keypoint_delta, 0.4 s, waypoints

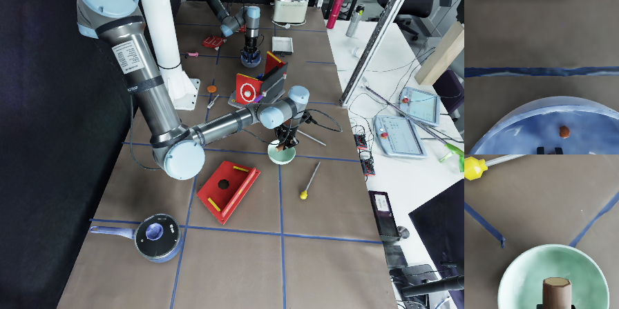R 246 924 693, -1 100 -1, 61 0 -80, 26. L 125 1005 1431, -2 97 -25, 100 0 -10, 13. Camera 1024, 1 82 57, 100 -1 0

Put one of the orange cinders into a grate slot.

R500500500516500479484500521 L500489499487499502512499500
